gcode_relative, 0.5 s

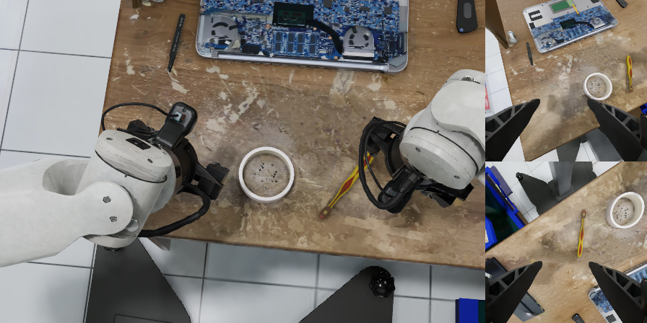R 362 -207 120, 4 -2 -100, 54 84 1, 81. L 358 93 123, 39 -18 -90, -42 -91 0, 81. Camera 152 -2 967, 23 2 -97, 8 -100 0

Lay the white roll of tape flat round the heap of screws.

M2
